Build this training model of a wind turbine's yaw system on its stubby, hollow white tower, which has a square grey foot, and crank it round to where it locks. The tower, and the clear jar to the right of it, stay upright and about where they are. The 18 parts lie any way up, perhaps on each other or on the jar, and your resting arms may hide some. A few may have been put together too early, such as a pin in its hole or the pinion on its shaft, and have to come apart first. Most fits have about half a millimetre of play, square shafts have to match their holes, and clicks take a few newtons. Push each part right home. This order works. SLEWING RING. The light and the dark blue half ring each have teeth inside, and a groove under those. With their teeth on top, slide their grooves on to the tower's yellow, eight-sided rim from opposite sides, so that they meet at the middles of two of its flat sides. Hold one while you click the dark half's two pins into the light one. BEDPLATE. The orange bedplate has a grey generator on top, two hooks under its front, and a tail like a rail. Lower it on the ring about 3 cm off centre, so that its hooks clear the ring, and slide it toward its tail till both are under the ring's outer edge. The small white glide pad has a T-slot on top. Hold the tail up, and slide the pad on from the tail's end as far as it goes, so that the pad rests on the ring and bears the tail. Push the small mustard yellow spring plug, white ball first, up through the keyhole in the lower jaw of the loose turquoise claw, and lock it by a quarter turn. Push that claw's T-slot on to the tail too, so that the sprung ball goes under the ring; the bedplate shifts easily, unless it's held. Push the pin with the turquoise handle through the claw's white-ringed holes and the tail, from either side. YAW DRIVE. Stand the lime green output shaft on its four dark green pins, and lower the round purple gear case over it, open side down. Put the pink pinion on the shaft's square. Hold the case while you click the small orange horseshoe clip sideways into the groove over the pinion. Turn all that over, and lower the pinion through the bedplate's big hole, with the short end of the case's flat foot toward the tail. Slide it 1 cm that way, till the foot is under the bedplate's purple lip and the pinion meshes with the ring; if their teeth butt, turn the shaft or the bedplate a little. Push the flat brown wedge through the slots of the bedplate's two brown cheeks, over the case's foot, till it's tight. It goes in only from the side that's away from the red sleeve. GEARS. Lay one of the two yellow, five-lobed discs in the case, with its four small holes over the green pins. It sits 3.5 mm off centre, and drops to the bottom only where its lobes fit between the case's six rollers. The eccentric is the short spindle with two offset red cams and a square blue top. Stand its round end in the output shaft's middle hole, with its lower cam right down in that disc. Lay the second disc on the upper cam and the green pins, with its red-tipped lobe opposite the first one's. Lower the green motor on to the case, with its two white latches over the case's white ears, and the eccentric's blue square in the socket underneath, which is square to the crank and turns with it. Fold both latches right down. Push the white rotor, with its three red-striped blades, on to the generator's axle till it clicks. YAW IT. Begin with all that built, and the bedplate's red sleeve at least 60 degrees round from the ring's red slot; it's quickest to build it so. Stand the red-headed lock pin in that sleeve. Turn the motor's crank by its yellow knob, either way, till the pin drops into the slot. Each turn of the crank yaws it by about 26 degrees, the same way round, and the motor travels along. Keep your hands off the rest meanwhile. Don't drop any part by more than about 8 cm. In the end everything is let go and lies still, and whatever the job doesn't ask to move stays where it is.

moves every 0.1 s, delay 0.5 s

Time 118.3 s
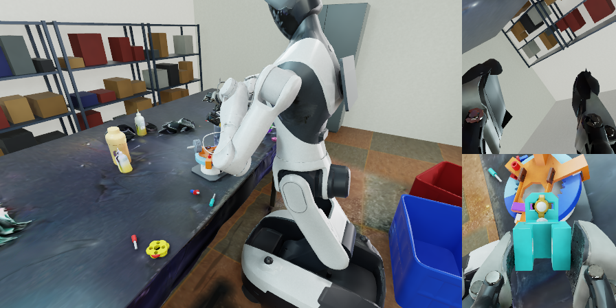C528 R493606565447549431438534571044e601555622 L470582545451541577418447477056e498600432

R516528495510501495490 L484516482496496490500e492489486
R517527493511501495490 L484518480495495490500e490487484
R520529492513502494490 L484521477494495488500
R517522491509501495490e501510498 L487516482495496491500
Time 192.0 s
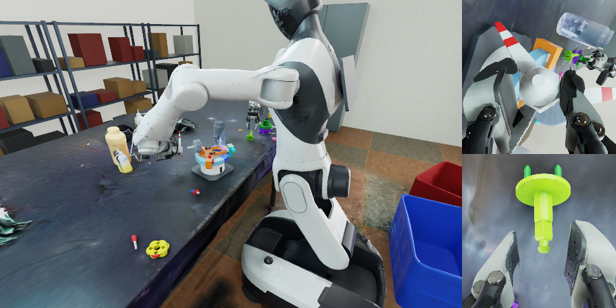C528 R534653627487588455403499524040e580538620 L429630508519558579491421561033e466538431

hold
hold
hold
L504499502
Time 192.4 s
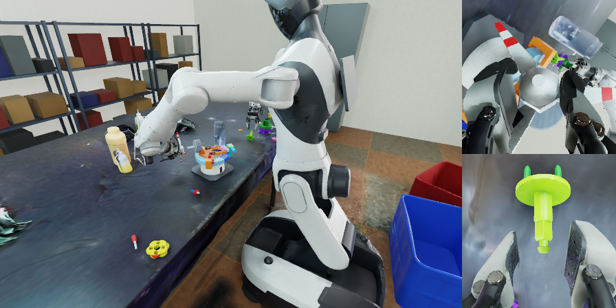C528 R534653627487588455403498524040e580538619 L431632509521558579472426562033e466540431

L506499503
L508499503
L508500503500501500490
L508500503
L507500503
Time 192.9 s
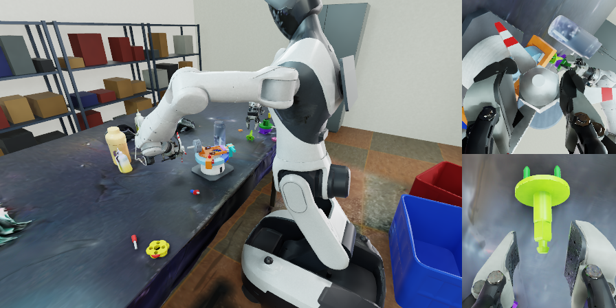C528 R534653627488588455403499524040e579538619 L431632510521558579471427562033e467540430

L506500502
L506500502
L507500502
L507500502
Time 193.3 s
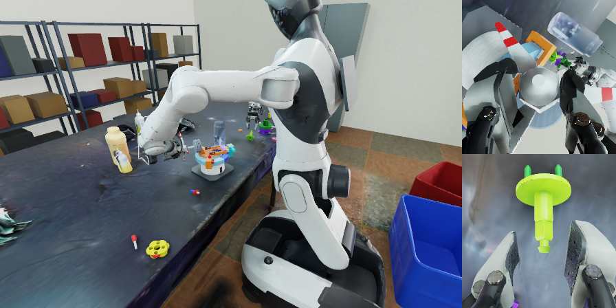C528 R534654627487588455403499524040e579538619 L434631511521558579472427562033e467539430

L505500501
L503501500
hold
hold
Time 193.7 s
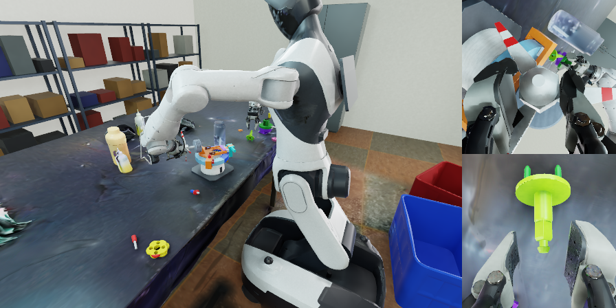C528 R534653627487588455403499524040e579538619 L436631512521558579472427562033e467538429

L505501501
L510501503
L508500502
L507500502
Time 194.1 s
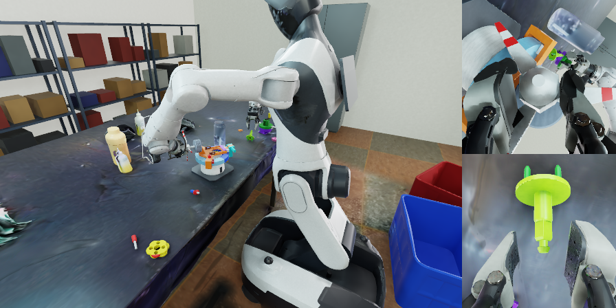C528 R534653627487588455403499524040e579538619 L438631512521558579472427562033e467537429

L506501502
L508501503
L505501501
L505500501
L506501502
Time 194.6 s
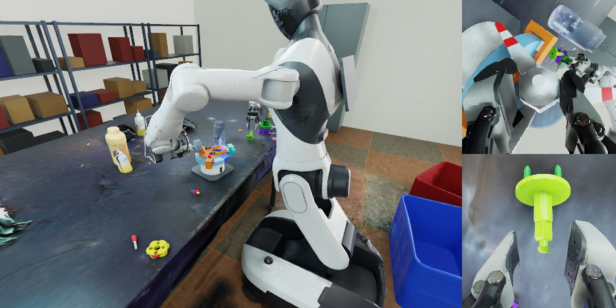C528 R534653627487588455403499524040e579538619 L440631514521558579472427562033e467537428

L507501502
L505501501
L502500500
hold
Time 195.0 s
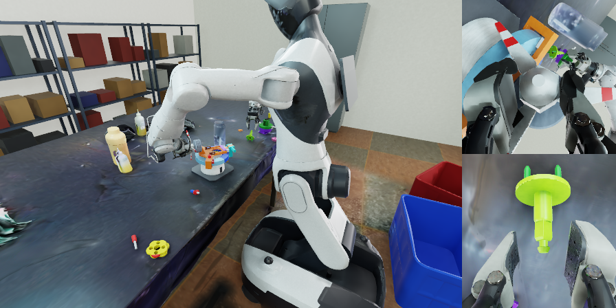C528 R534653627487588455403499524040e579538619 L442631515521558579472427562033e467536428

hold
hold
hold
hold
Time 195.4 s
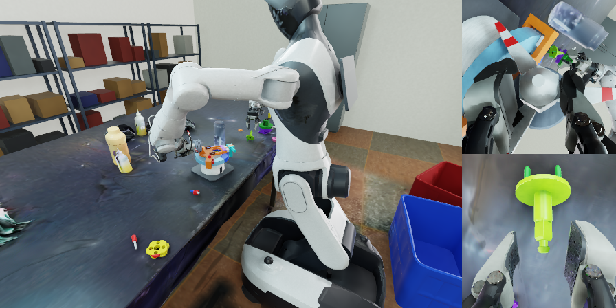C528 R534653627487588455403499524040e579538619 L444631515521558579472427562033e467536428

hold
R499506498 L501501500500501500514
R498511495 L501501500500501500514
R498520490 L500497495500501500512
R498523488 L496493491
R500519490 L495493491
R501510495 L494493491
R500505498 L495492489
R499503499 L494492489
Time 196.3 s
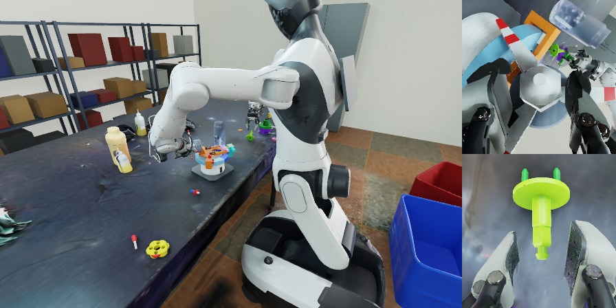C528 R533656626487588455403498524040e578540619 L445631515522558578472427562044e468536427

R500502499 L495493491
R500502499 L495494493
R500502499 L496495493
R501502499 L496495493
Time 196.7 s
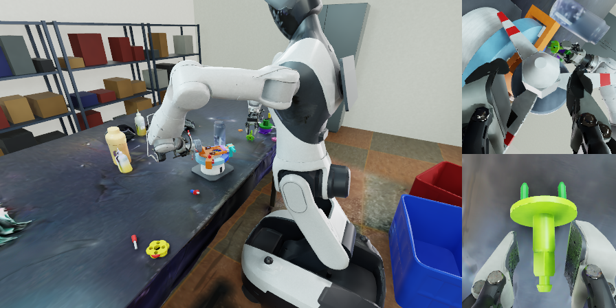C528 R533662623487588455403499524040e576543619 L444629511523558578472427562045e468534425

R501502499 L496496493
R500503499 L496497496
R500503498 L497499498
R500502499500500499461 L497499499
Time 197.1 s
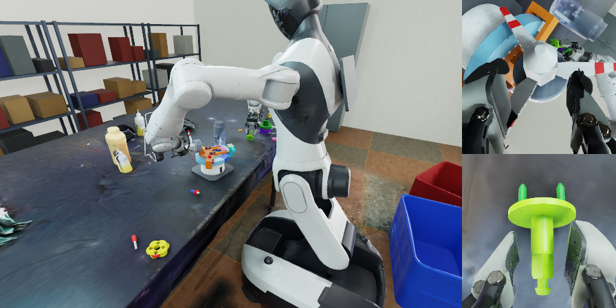C528 R533662622487588455403498524040e576544618 L443626508523558578472427562045e470533422

R500501500500500499461 L498499499
R500501500500500500473 L497500499
R500500500500500500483 L498500500
R500500500500500500483
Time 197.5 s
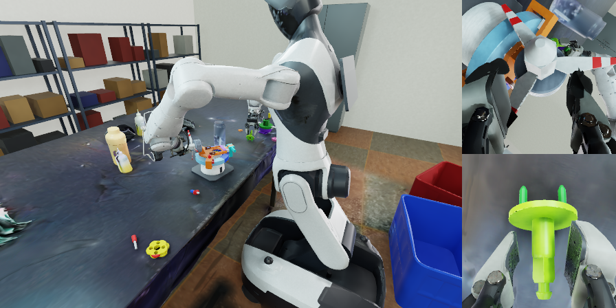C528 R533663622487588455403499524040e576544618 L443625506522558578472427562045e470532420

R500500500500500500483
hold
hold
hold
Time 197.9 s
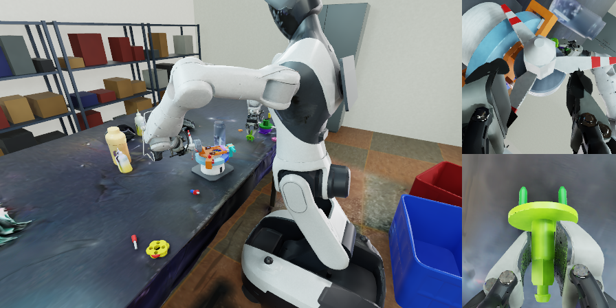C528 R533663622488589455403499524019e575544618 L442625506522558578472427562045e470532420

hold
R501496500
R501492500
R500485501
R500479502
R507482496503504495490
R515489489505509489490
R516491480505510487490
R514491478506510487490
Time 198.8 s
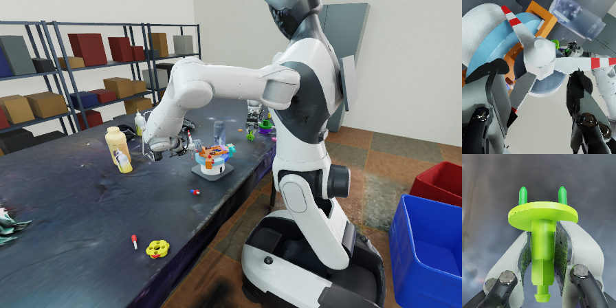C528 R533661621488588455403499524019e576542618 L442625506522558578473427562045e470532420

R511492476506510487490
R510493475506510487490
R508495475508510487490
R506495475508510488490e472480481
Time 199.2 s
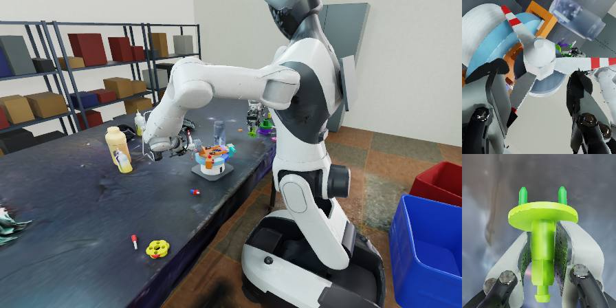C528 R536656620493591459405506531019e579536619 L442625506522558578473427562045e470532420

R505496474508509488490
R504497476510510488490
R501497475510510489490
R500497474510510489490
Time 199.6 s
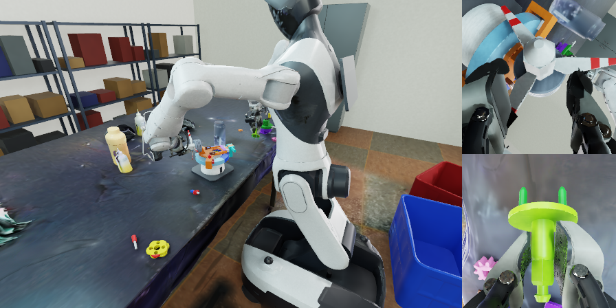C528 R541654610504594467414520547019e577527616 L442625506522558578473427562045e470532420

R497498474510510490490
R495500474510509490490
R493501475511509490490
R490501475512510491490e477509480
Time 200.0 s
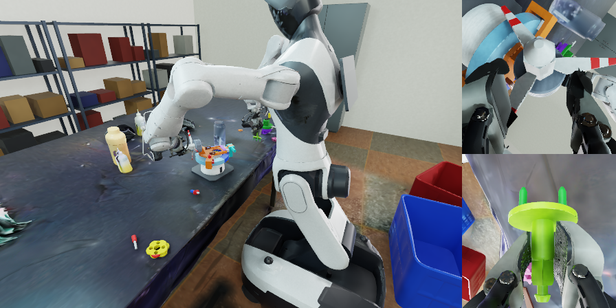C528 R543653600516596478428527564019e565521609 L442625506522558578473427562045e470532420

R486502478512510492490e479513481
R484504478511510492490
R489503487507505495490
R487504493506504496490
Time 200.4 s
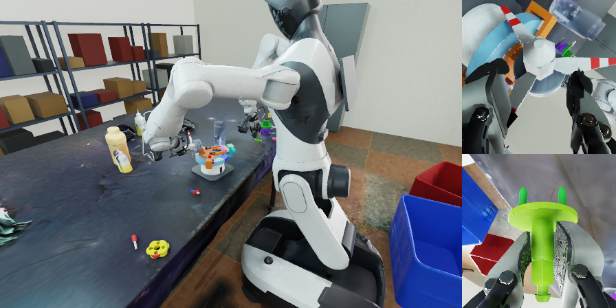C528 R541652589529595490445525580019e553519598 L442625506522558578473427562045e470532420

R485504497508506496490
R483504495508506497490
R491503497504503498490
R493503500504502498490
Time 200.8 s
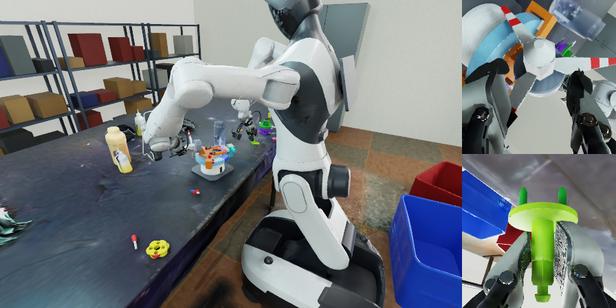C528 R537653580539592500460517590019e544524590 L442625506522558578473427562045e470532420

R493502502505503498490
R491502503505503498490
R492502503504503498490
R493503503504503498490e497510499
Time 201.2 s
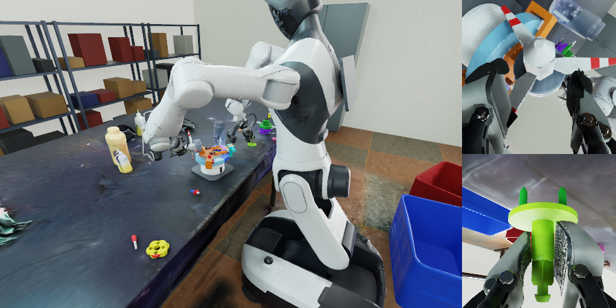C528 R532654579544589505468510594019e539528585 L442625506522558578473427562045e470532420

R493503503504503498490
R494502501503502499490
R496501501
hold
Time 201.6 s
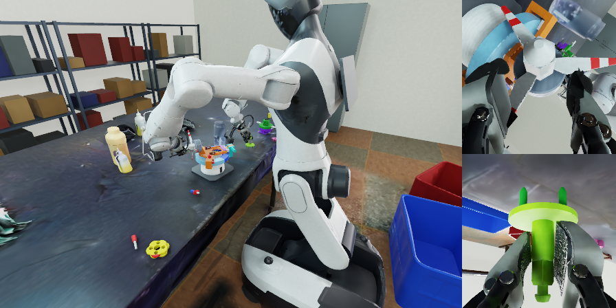C528 R529655579547588509472506596019e538531582 L442625506522558578473427562045e470532420

hold
hold
hold
R500504500
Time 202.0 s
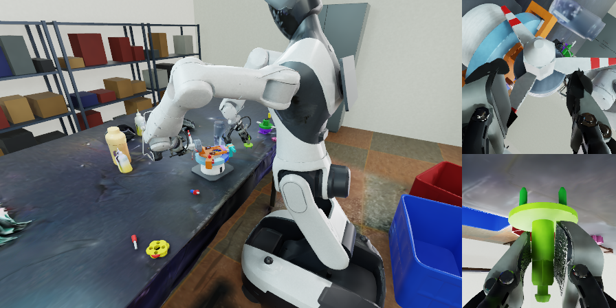C528 R526656580550586511476501597019e536535581 L442625506522558578473427562045e470532420

R500508500
R501510500
R500509500499500500490
R500507500
R499506501
R499506501
